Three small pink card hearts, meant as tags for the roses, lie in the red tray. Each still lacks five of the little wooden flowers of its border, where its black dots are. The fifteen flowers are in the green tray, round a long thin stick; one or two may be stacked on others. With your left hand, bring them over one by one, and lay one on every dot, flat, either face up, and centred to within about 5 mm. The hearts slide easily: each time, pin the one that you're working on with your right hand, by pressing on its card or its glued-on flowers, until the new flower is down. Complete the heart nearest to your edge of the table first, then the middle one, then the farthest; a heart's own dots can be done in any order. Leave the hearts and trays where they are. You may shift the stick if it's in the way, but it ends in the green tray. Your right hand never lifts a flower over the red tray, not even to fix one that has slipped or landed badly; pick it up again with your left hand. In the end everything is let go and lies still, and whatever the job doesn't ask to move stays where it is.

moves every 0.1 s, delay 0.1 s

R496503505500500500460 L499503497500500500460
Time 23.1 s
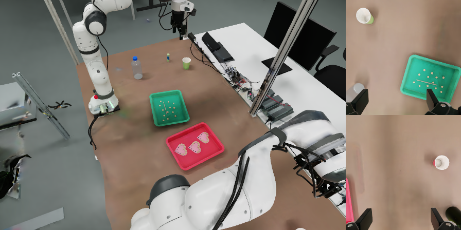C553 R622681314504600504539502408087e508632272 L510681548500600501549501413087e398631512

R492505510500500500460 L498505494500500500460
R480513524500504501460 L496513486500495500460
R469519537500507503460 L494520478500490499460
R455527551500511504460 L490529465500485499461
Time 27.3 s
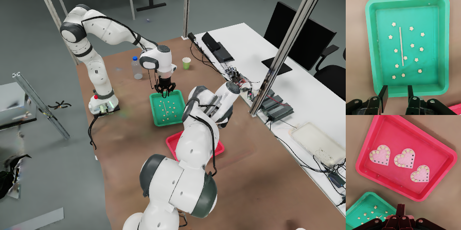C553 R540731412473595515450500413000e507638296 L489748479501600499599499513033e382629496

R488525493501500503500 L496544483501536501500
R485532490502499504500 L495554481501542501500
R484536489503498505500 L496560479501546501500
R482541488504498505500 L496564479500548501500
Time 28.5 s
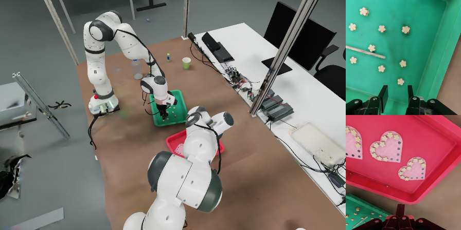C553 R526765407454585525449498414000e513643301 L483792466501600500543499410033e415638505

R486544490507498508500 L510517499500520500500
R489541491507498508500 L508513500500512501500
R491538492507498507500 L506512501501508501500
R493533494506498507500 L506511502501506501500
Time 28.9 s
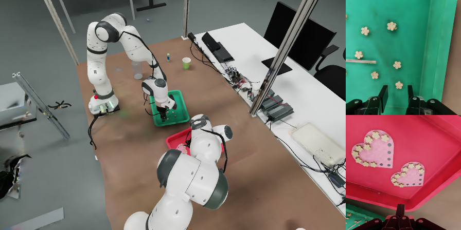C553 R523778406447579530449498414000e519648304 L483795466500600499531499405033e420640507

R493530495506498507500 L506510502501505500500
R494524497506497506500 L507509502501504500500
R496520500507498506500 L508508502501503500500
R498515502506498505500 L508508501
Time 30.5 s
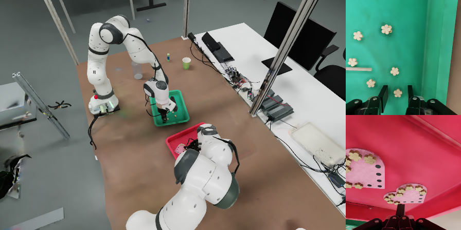C553 R521791405438570535451500413000e530657307 L485799466500600500528500404033e424643507

R498501498 L499502501
R498500498 L499502501
R499500498 L499502501
R499500498 L499502501
R499500498 L499502501
L499502501
L499502501
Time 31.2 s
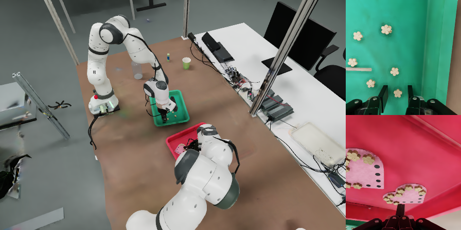C553 R521791405438570535451500413000e530657307 L485799466500600500528500404033e424643507

L499502501
L499502501
L499502501
L499500501
L499498501
L499499501
L499499501
L498499502500500501467
L498499502500500501467
L497497501500500501470
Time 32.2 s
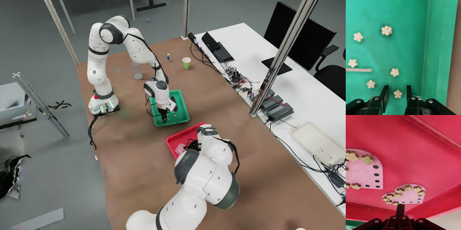C553 R520791404438570535451500413000e530657307 L485799466500600500528500404020e424643507

L496497501500501501480
L496498501500501501489
L496498501500501501489
L496497501500501501489
L496498501
L496498501
L496497501
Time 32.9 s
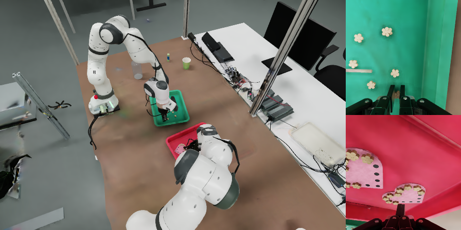C553 R521791404438570535451500413000e530657307 L485799466500600500528500404011e424643507

L496498501
R502504500 L496491501
R503508500 L497485501
R503511500 L500469499501500497490
R503514500 L502454497502500494490
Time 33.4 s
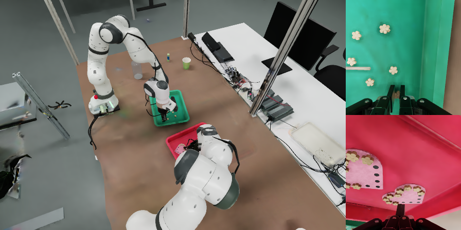C553 R521791404438571535451500413000e530657307 L485797465499600499527499404011e422641506

R502515501 L506448487504500491490
R502515502 L506447478505500489490
R501513503 L511460461506500488490
R501511504 L515473445506498488490
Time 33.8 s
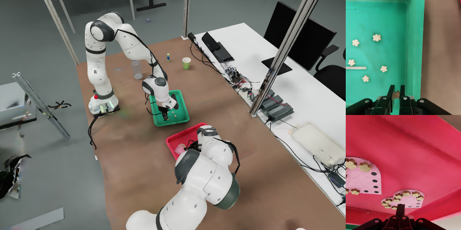C553 R521793403439571534451500413000e530658307 L489784457507600500525498403011e415638503

R501509505 L521485431505498488490
R501508505 L529493422504498487490
R501507505 L534499418503498488490
R501507505 L538505416503497489490
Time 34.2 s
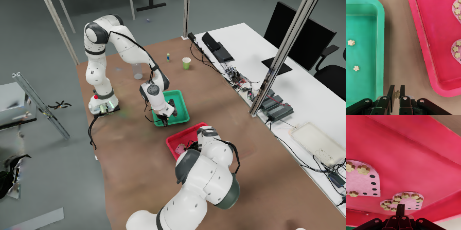C553 R521794403439571534451500413000e531658307 L493778436520598505524500403011e416639495

R501507505 L539513422503497489490
R502507506 L541518428503497489490
R502506505 L539527446502497490490
R502504504 L537533461502497491490
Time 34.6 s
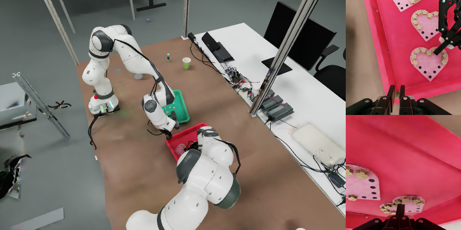C553 R521796403438570535451500413000e531660308 L501781415530595508524501403011e425647487

R501503502 L530532478501497493490
R500503501 L525527489501497494490
R500504500 L518516494500498496490
R500505499 L514506495500498496490
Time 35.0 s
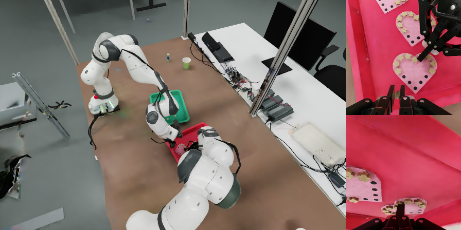C553 R522796404438570535451500413000e532660308 L506790411533594510525502403011e432654481

R500505499 L511500495499499496490
R500505499 L509498495500499496490
R500505499 L507498496500499496490
R500505499 L506499496500499496490
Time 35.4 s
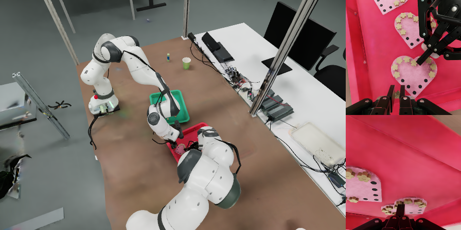C553 R522796404438570535451500413000e532660308 L508790410533594510525501403011e433655480

R500505499 L505500496500499497490
R500505499 L503500497
R500505499 L502501499
R500505499
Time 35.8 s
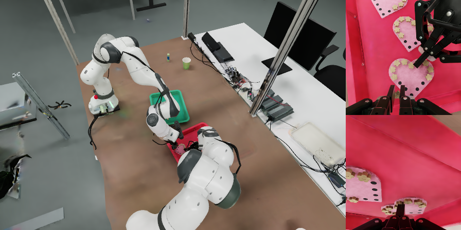C553 R522796404438570535451500413000e532660308 L509789409536593510526501404011e432655479

R500505499
R500505499
R500505499
R500505499
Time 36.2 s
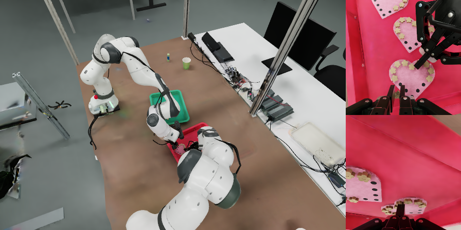C553 R522796404438570535451500413000e532660308 L509790410536593511526501404011e433656479

R500505499
R500505499 L501502499
R500505499 L502504500
R500505499 L505510500
R500505499 L508515501499501500490
R500505499 L508518501
R500505499 L508518500499502501490
R500505499 L506514499
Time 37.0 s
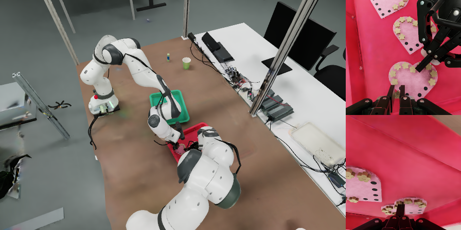C553 R522796404438570535451500413000e532660308 L511794411536593511526501403011e435658479

R500505499 L505510497
R500505499 L504505497
R500505499 L503502497
R500505499 L502500497
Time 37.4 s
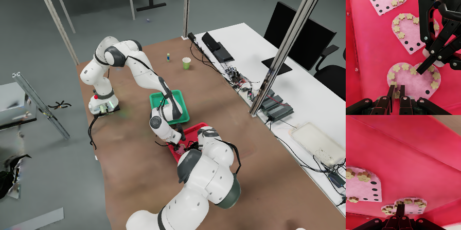C553 R522796404438570535451500413000e532660308 L512797411535593511526501403011e436660478

R500505499 L501499498
R500505499
R500505499
R500505499
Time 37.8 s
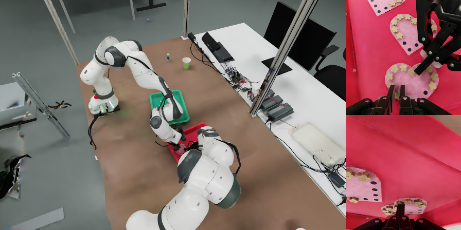C553 R522796404438570535451500413000e532660308 L512796410536593510525500403011e437660478

R500505499
R500505499
R500505499
R500505499
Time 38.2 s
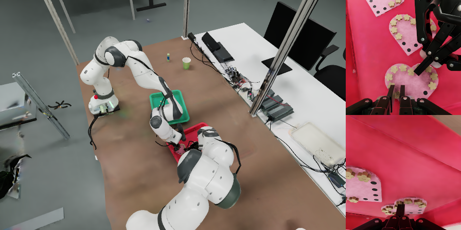C553 R522796404438570535451500413000e532660308 L513796410536593509524500403011e437660478

R500505499 L499500500500500500514
R500505499 L499500500500500500505
R500505499
R500505499
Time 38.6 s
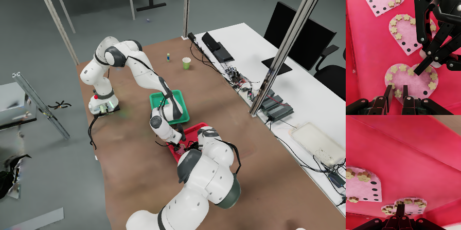C553 R522796404438570535451500413000e532660308 L513796410536593509524500403016e436660478

R500505499
R500505499
R500505499
R500505499
R500505499
R500505499
R500505499
R500505499 L497494501
R500505499 L495489500
R500505499 L490475506499500503500
R500505499 L484461512498500505500
R500505499 L483457530498500507517
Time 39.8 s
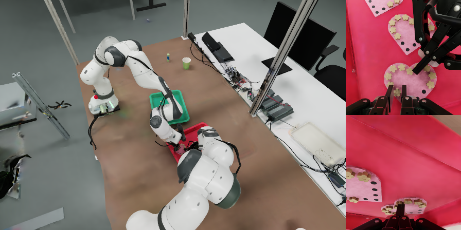C553 R522796404438570535451500413000e532660308 L512794409534594508524500403016e435658480

R500505499 L484458549498500508517
R500505499 L487470572499499510514
R500505499 L489481586498500511505
R500505499 L490490594497500511500
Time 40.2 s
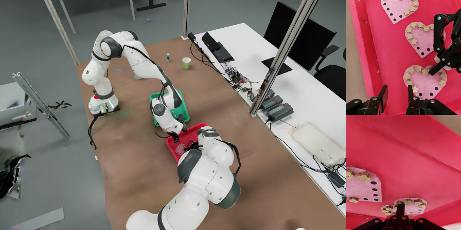C553 R522796404438570535451500413000e532660308 L511785424526596506524500403033e431650490

R500505499 L490494595497500512500
R500505499 L489495593497501512500
R500505499 L489494589497501511500
R500505499 L490497580497501510500
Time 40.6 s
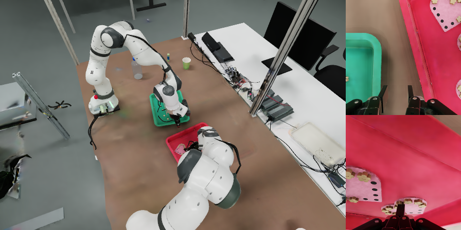C553 R522796404438570535451500413000e532660308 L512785454515599503525500403033e428646503

R500505499 L490501573497501509500
R500505499 L489511553497501509500
R500505499 L489519536497501509500
R500505499 L489520516498501507500
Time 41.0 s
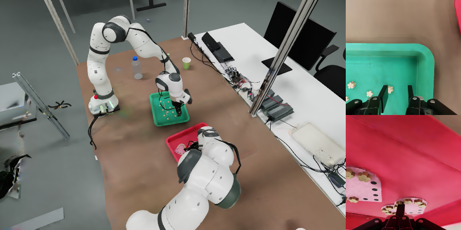C553 R522796404438570535451500413000e532660308 L512787475507600501525499403033e426645511

R500505499 L491520503498501506500
R500505499 L493514496498501504500
R500505499 L497507496499501503500
R500505499 L500502497
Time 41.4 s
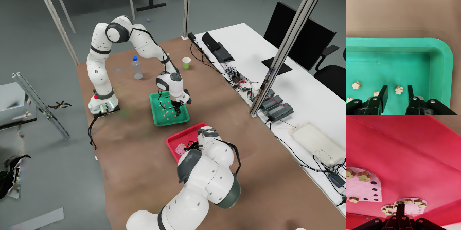C553 R522796404438570535451500413000e532660308 L509792476503600500525499403033e428646513

R500505499 L502500497
R500505499 L502499497
R500505499 L502499497
R500505499 L501500497
R500505499 L500500498
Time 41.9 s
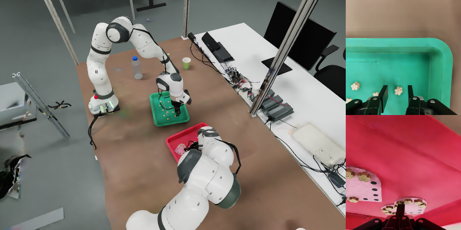C553 R522796404438570535451500413000e532660308 L510792476504600500524499403033e429647513

R500505499 L498501498
R500505499 L498500498
R500505499
R500505499
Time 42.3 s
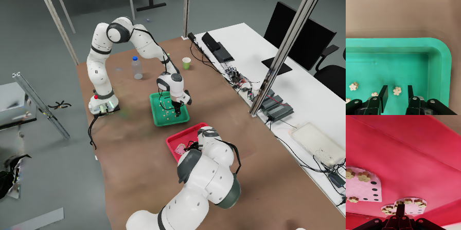C553 R522796404438570535451500413000e532660308 L509792475502600500524499403033e429647514

R500505499
R500505499
R500505499
R500505499
R500505499
R500505499
R500505499
R500505499
R500505499
R500505499 L498503502
R500505499 L496505502
R500505499 L494508502500500501500
R500505499 L492511502
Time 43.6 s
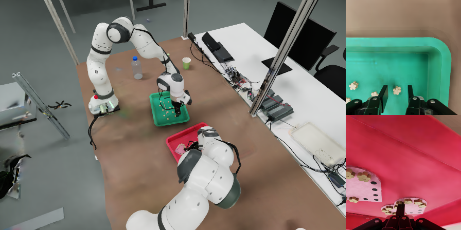C553 R522796404438570535451500413000e532660308 L509792476502600500524499403033e429647514

R500505499 L492512502500500502500
R500505499 L492512503
R500505499 L494511503
R500505499 L496510503
